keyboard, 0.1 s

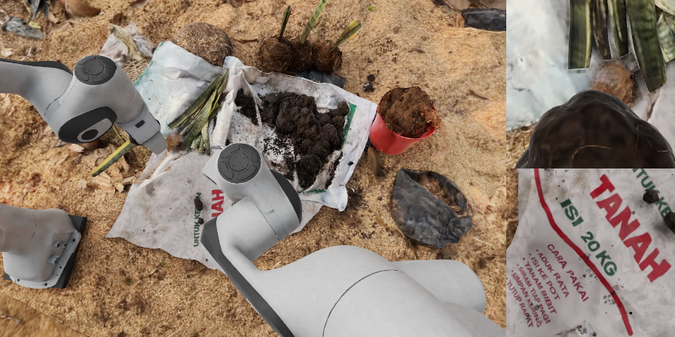R -16 728 137, 2 100 2, -83 0 56, 72. L -294 757 314, -3 100 -1, 68 1 -74, 67. Camera 923, 0 96 26, 100 0 0

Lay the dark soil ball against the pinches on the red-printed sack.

R> d6 r1 z6 L> d4 s15 e1 x3
